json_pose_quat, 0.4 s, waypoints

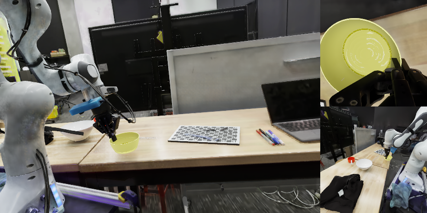R 295 -95 72, -1 -25 -97, 1 97 -25, 5. Camera -376 -596 375, 90 37 -23, 36 -93 -11
{"arm": {"position": [0.295, -0.095, 0.072], "rotation": [0.002, -0.007, -0.992, 0.125], "gripper": 0.005}}

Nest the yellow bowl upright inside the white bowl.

{"arm": {"position": [0.353, 0.060, 0.131], "rotation": [0.000, 0.005, -0.992, 0.125], "gripper": 0.000}}
